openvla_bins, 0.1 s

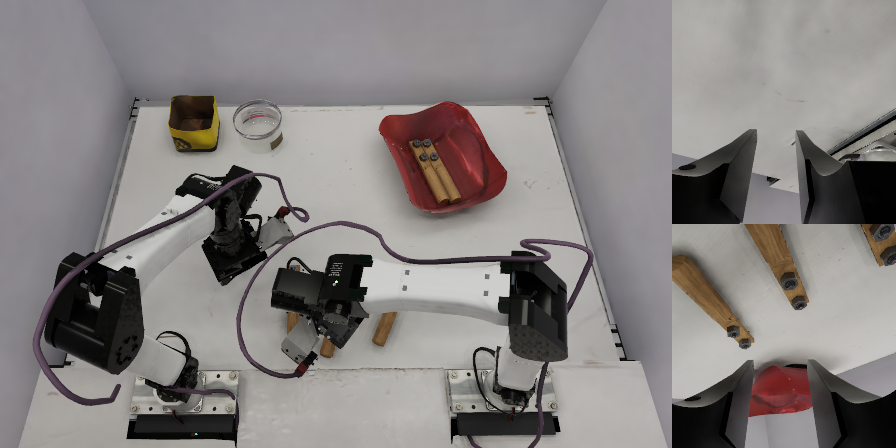R 27 130 883, -1 24 97, -78 -60 14, 45. L -226 95 948, 0 47 88, 49 77 -41, 34. Camera 978, 0 -49 -87

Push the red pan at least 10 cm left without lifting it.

135 119 128 128 129 141 126 118 127 128 127 121 115 98
